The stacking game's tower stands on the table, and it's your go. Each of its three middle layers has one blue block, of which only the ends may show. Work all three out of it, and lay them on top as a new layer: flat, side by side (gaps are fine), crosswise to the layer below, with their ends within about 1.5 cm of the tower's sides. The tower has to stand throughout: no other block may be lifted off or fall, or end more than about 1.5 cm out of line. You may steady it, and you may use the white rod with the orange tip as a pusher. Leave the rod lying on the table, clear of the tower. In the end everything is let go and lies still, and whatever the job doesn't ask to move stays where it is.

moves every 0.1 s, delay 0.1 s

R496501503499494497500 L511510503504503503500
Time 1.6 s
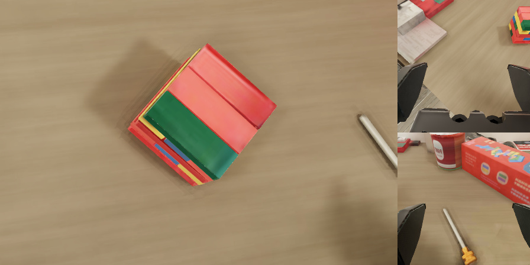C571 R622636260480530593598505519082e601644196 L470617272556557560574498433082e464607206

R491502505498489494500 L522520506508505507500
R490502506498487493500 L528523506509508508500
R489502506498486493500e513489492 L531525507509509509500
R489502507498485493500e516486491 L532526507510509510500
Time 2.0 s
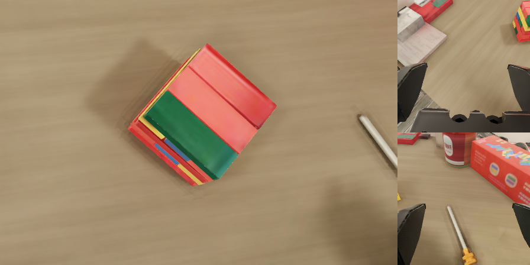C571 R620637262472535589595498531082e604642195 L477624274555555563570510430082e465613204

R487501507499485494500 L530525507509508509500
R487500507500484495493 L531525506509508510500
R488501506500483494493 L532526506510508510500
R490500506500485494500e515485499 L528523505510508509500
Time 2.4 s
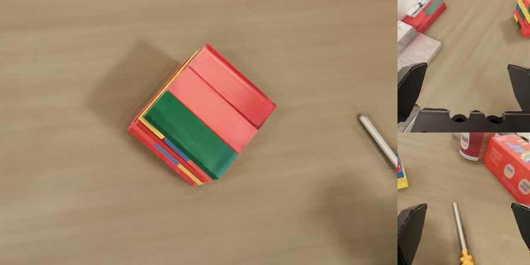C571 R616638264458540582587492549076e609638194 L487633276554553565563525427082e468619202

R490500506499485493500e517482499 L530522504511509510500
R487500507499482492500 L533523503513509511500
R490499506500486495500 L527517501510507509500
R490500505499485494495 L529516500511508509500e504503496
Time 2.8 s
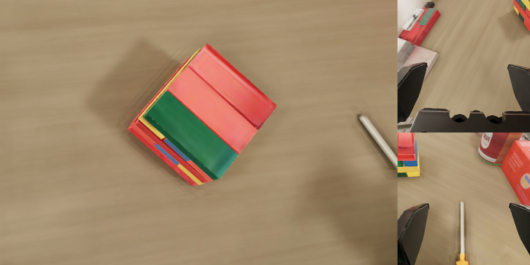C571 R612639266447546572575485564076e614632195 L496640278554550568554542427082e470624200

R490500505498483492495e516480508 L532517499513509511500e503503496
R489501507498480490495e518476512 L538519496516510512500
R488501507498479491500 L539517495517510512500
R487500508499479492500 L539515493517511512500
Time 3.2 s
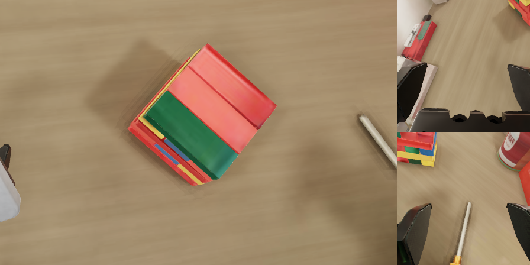C571 R608640268438555557557481580070e619627200 L506647278552546571541560431082e472626199

R489501507499479491500 L539513492517511512500
R490503506498480490495e509480522 L538512491518511512500
R491503506497480489495e508478522 L538510490518511511500
R490502505497479490495 L538509489518510511500
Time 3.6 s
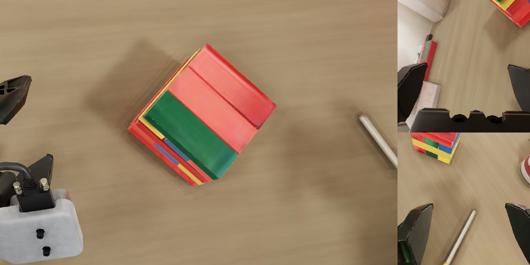C571 R604641270434565538531478592066e622622209 L517652276554540575523578442082e474629198

R488501507498479492500 L537508488518510511500
R489502506498480490500 L536508487517510511500
R489502506497480490500 L536508487517510511500
R488502506497480490495 L537507487518510511500
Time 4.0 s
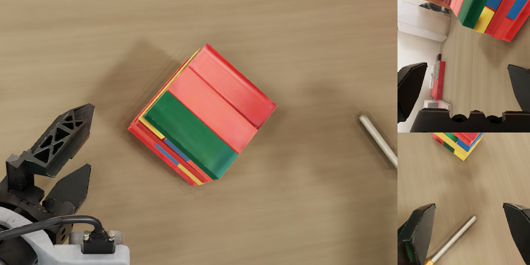C571 R599642273435574518503478598064e622614218 L528655273556532577506590458082e478634198

R488503506497480491495 L537507487518510511500
R488504506497480491495 L537508486517510511500
R488504507498481490500 L537508486517510510500
R487505508498481490500 L527504489512508506500
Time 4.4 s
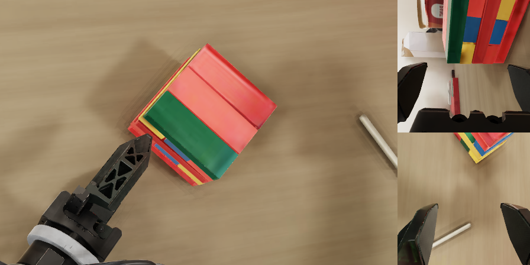C571 R595643275443582500474482595058e620606229 L538659270559524577489597478082e482639198

R485505510499481490500 L516500492506505502500
R483503512500482489495 L508496495502503500500
R482503513501482489495 L507494496
R478502517503483488495 L506494497
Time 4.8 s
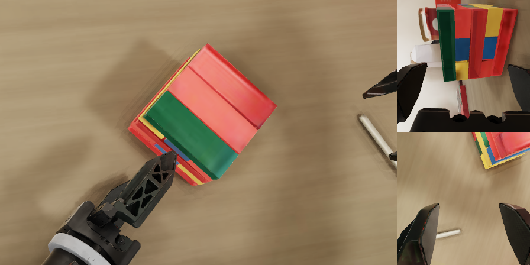C571 R587646278458589485448490585054e613602240 L541661269560523576484597483082e484640198

R476501520505483487500 L506494497
R472502522508487488500 L505495498
R472501523511491489500 L503497499
R473500523512494491500e477486513 L501498499
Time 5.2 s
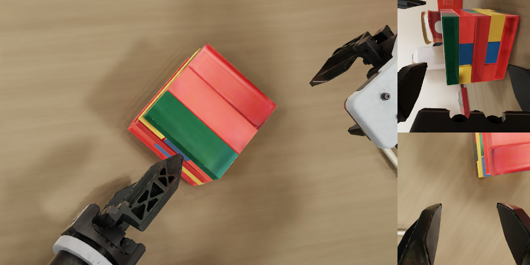C571 R577649283473595483431494572051e604600248 L542659268562522576486598483082e484640198

R483496517509496494500e483486508
R486496514508498496494
R485496513507499498495
R481495515508498498500
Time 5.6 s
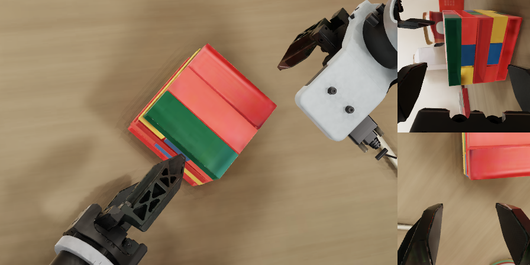C571 R571651287481597488427494568047e598598251 L543659268562522576486598484082e484640198

R485494514508498497500
R489493514507500498500
R491492512506500498500
R491492511506500499500
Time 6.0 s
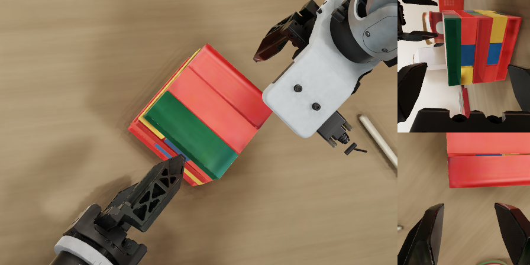C571 R567652289485598492424494565047e595597253 L542659268562522576486598483082e484640198

R493491512506500499500
R492492511506500499500e491490502
R492492511505500500500e490489502
R493491509505500500500
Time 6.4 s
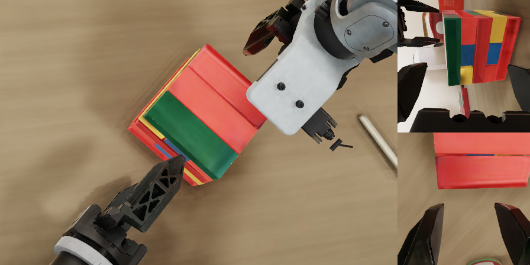C571 R565652291488599496423493564047e593597253 L542659268562522576486598483082e484640198

R493492507504500501500
R495491507504501501500
R496490507503501501500
R496490507503501502500
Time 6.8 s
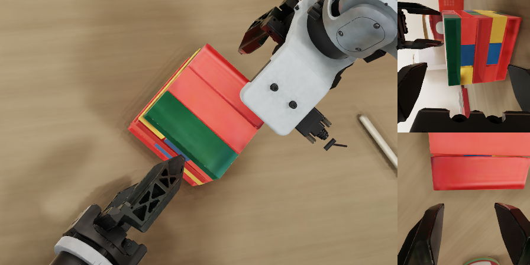C571 R564653291488599496423493563047e591595254 L542659268562522576486598483082e484640198

R496489507503501502500
R496489507503501502500
R497492505
R498495503
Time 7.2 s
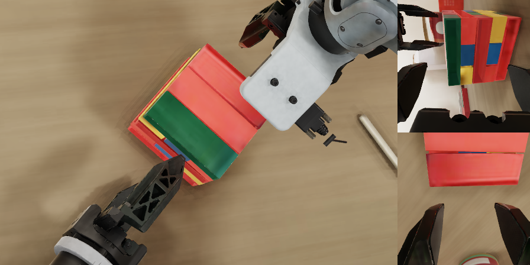C571 R564651292488599498424492564047e591595254 L542659268562522576486598483082e484640198

R498497502
R499498501
hold
hold
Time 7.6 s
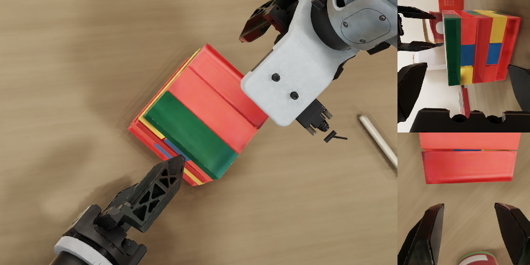C571 R564650293487599499424490564047e591595254 L542659268562522576486598483082e485640198

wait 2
L504500505
L508500510
L510500513
L510502512
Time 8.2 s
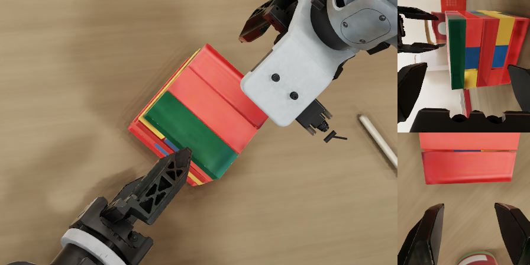C571 R563650293487599499424490564047e591595254 L545658270562521576487598484082e486643200

L508503510
L507503509
L507503508
L507502509
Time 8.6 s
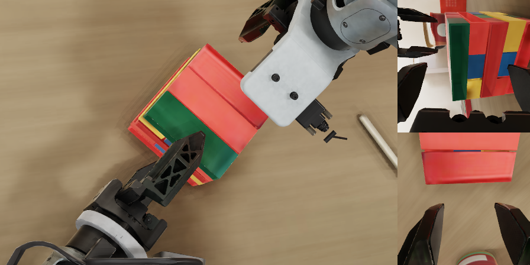C571 R563650293487599499424490564047e591595254 L547658274562521575486598484082e488646203

L508502509
L508502510
L508502509
L507502509
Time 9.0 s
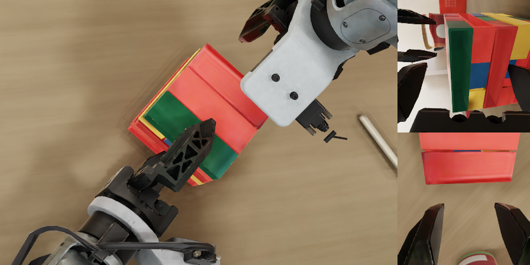C571 R563650293487599499424490564047e591595254 L550659277562522575486598484082e491648206

L508502509
L508502510
L505502506
Re497495500 L501502502
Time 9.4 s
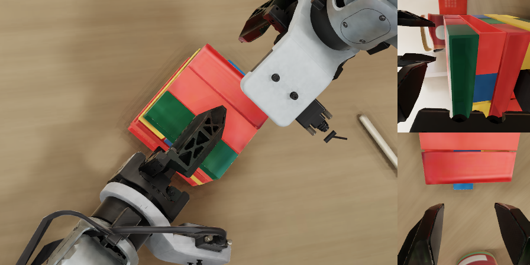C571 R563650293487599499424490564047e591594254 L552659279562522575486598483082e492649208

Re497495500 L496500495
R501502500 L493499491
R503511503503501494500 L490498488
R504517506507501488500 L490497488
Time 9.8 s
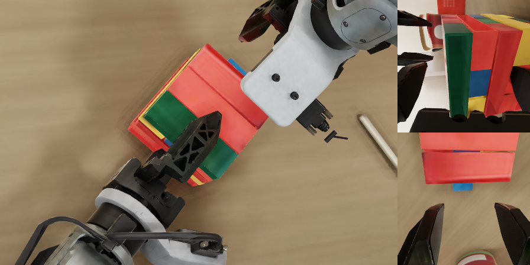C571 R563650293486599499424490564047e589593254 L550660276562523575485597482082e491648206

R506526507509501483500 L490496489
R507530508509501483500 L491496489
R506530505507501488500 L490494489
R505526503504501494500 L490492489
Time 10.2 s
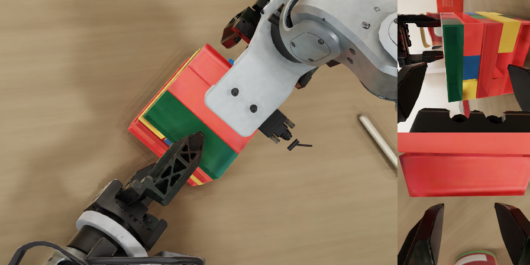C571 R563660294503600508423497563047e586595255 L546660272562523575485597482082e487644202

R505522500502501497500 L491490490501499499500
R504515501 L494492493
R504509502 L496490497
R504507501 L498490498
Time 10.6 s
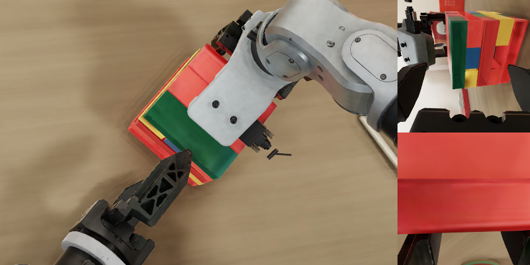C571 R562666294504600509423497564047e585598255 L543657268562522576486598483082e485641198

R504506501 L498490498500501500500
R504505501 L498492499
R504505501 L498493499
R504504502 L499494499
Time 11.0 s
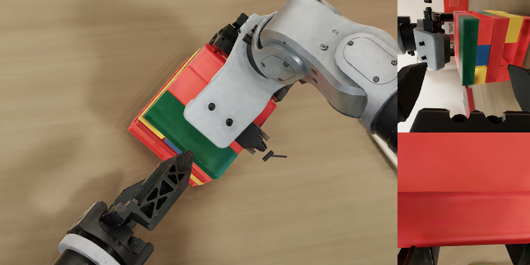C571 R562667294504600509423497564047e584599256 L543654268562522575486598484082e484640198

R504504501 L499494498500501499500
R504504501 L499494499
R505504501 L499496499
R504503501 L500498500
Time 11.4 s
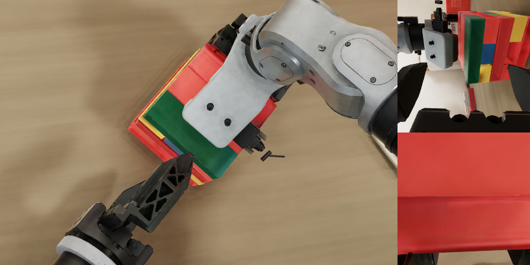C571 R562668294504599509423497564047e584600256 L542652267563521575486598484082e483639197

R504502501
R504502501
R504501501
R503501500
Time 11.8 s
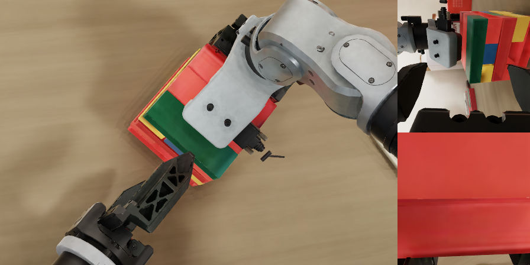C571 R563669294505599510423498564047e584600256 L542652267563521575486598484082e483639197

hold
hold
hold
hold
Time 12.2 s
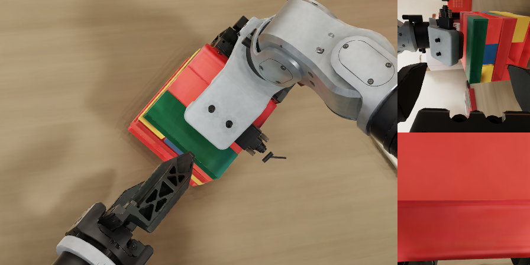C571 R563669294505599509423498564047e584600256 L542652267563521575486598484082e483639197

R499499500498500500495
R499500500495500501495
R499500500496500502494
R499500499497501502494
R498500498498501502494
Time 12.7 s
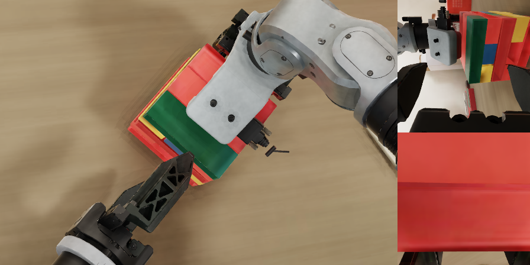C571 R564669294506600507422500563039e583601256 L542652267563521575486598484082e483639197

R499500498499501501494
R498501498499501502494
R498502497499501502494
R499501499499501501494
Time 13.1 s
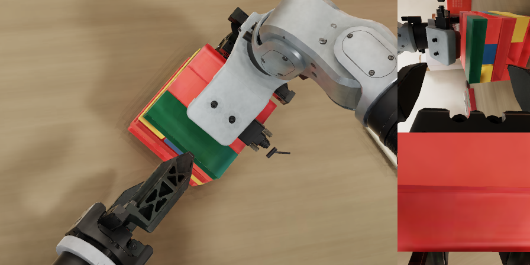C571 R564669294505600506423500563031e583601256 L542652267563521575486598484082e483639197

R500500500500501501494
R500500500500500500494
R499500499500500500494
R499500500500500500495
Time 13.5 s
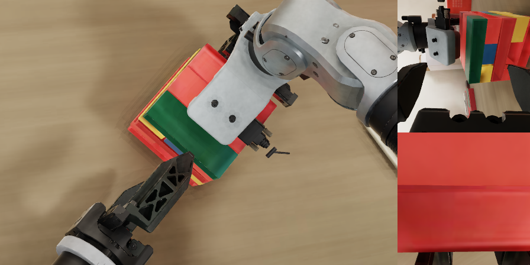C571 R564669294505600506423500564027e583601256 L542652267563521575486598484082e483639197

R499500500500500500495
R500500501500500500507
R502500502501500499500
R504499504
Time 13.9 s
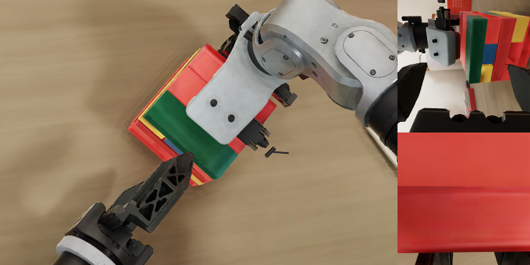C571 R564669294505600506423500564027e583601256 L542652267563521575486598484082e483639197

R505500505
R507499507501499498500
R505500505
R504500503
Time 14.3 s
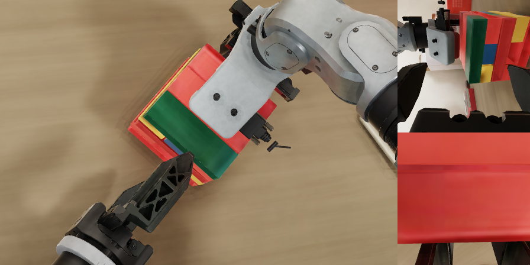C571 R564668296505600507423499564027e583602256 L542652267563521575486598484082e483639197

R504501501
R503501501
R503501500
R504500501
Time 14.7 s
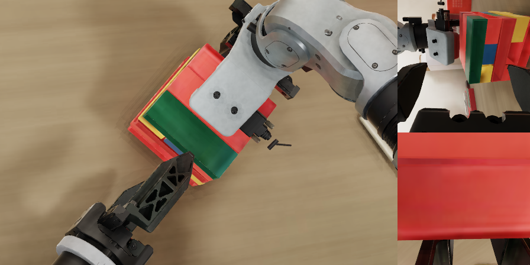C571 R564668296505600507423499564027e582602256 L542652267563521575486598484082e483639197

R503500500
R503500500
hold
hold
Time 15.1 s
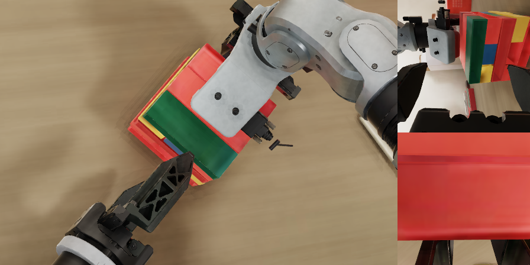C571 R565669296505600507423500564027e582602256 L542652267563521575486598484082e483639197

hold
hold
R502499503
R504499506501500499500
R506499509
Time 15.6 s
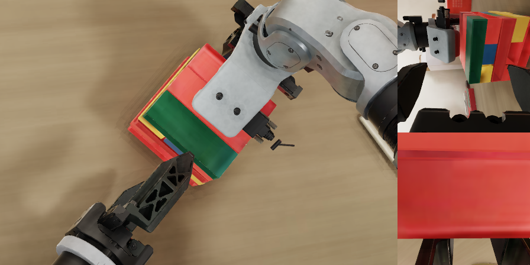C571 R566668297506600508423500564027e582603256 L542652267563521575486598484082e483639197

R506500508501500499500
R504500505501501500514
R502500502501501500512
R500501500500500500507
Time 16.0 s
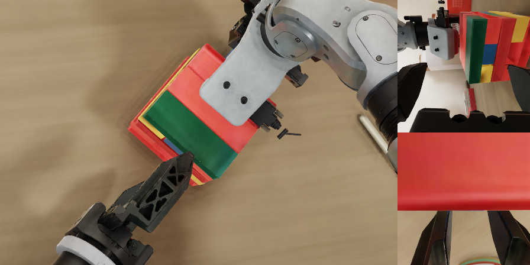C571 R567668298507599508423500564038e581604256 L542652267563521575486598484082e483639197

hold
hold
hold
R495502494499500502500
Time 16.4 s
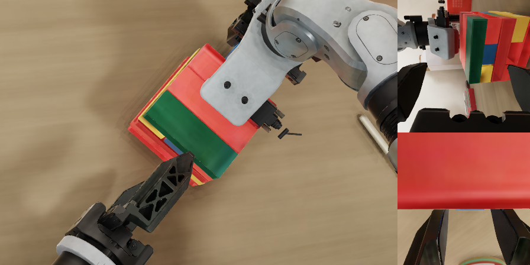C571 R567668299507599509423500564038e582604256 L542652267563521575486598484082e483639197

R491502490497500503500
R491501490497500503500
R490499493498500503500
R490498493498501503500
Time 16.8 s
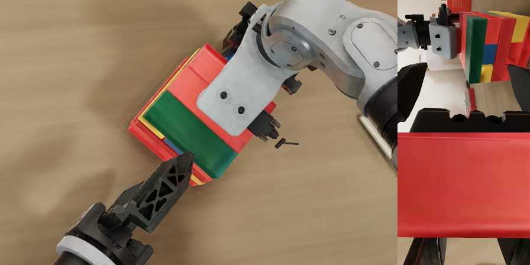C571 R566669296506600506422501563038e583603256 L542652267563521575486598484082e483639197

R491498494499501503500
R493498496
R494498498
R494498499500500502495
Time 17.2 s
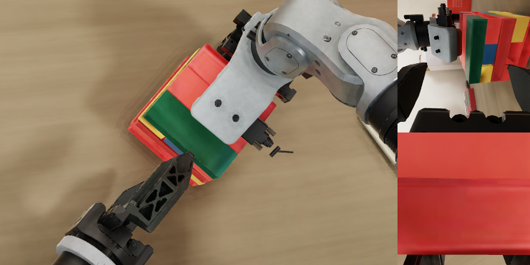C571 R565670293505600505423501563038e583602256 L542652267563521575486598484082e483639197

R496497501500500502495
R496497501500501502494
R496497501500501502494
R496497500500501502494
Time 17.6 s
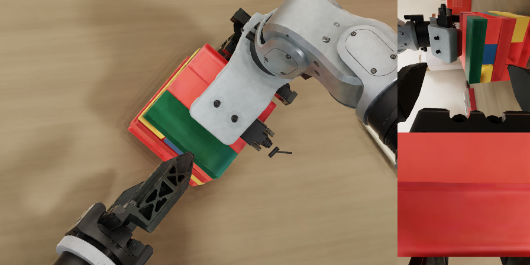C571 R564670294505600505423501564031e583602256 L542652267563521575486598484082e483639197

R497498500500500501494
R498499500500500501494
R499499501500500500494
R499499501500500500495
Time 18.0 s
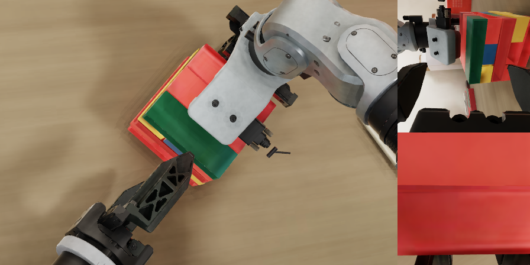C571 R564669294504600505423500564027e583602256 L542652267563521575486598484082e483639197

R500500500500500500495
R500500500501500499507
R501499501503500498500
R503499504503500498500
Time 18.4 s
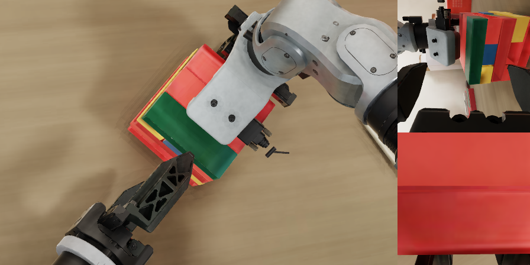C571 R563669294504600505423500564027e583602256 L542652267563521575486598484082e483639197

R507500506502500497500
R508500506
R506501503
R505502501
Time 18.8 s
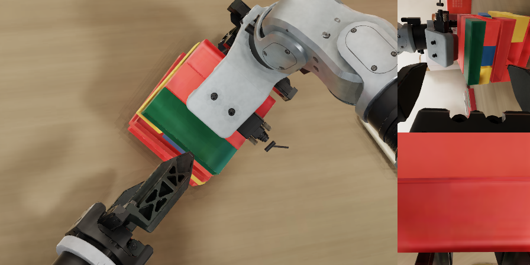C571 R564668296505600507424499565027e583602256 L542652267563521575486598484082e483639197

R504503500
R504503500
R504503499
R504503499
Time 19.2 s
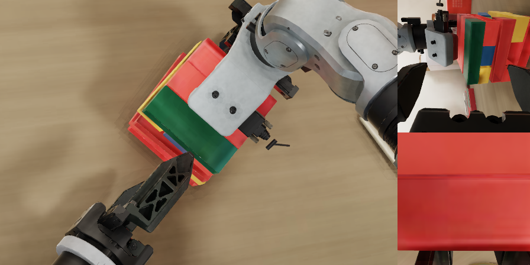C571 R564668296505600507424499565027e582602256 L542652267563521575486598484082e483639197

R503502499
R502502499
hold
hold
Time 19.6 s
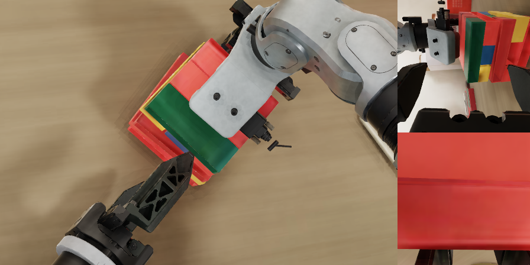C571 R565669296506600507423500564027e583602256 L542652267563521575486598484082e483639197

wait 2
R500500500501500500500
R500500500502500499500
R501499501
R501498503
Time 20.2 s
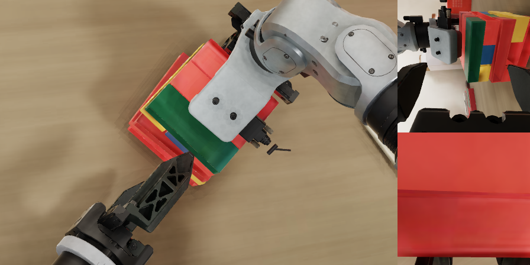C571 R565669295507599508423500564027e583602256 L542652267563521575486598484082e483639197

R502498504
R503498505
R501500503
hold
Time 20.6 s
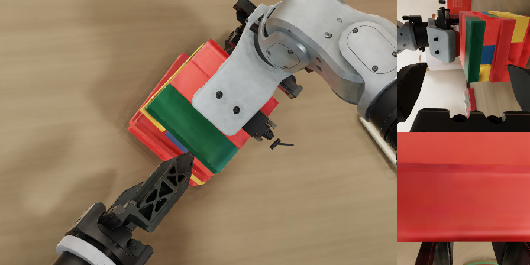C571 R566668297507599509424499565027e583602256 L542652267563521575486598484082e483639197

R500502499
R500501498
R499502498
R499501498
